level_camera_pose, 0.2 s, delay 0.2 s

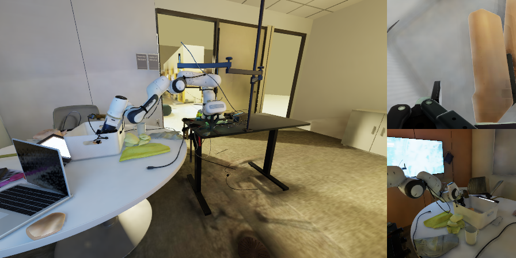R -626 372 894, -48 88 -7, 26 22 94, 79. Camera 445, 0 30 96, 100 0 0
R344593473452588493526522594079

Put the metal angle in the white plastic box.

R343592473452587492525522594079
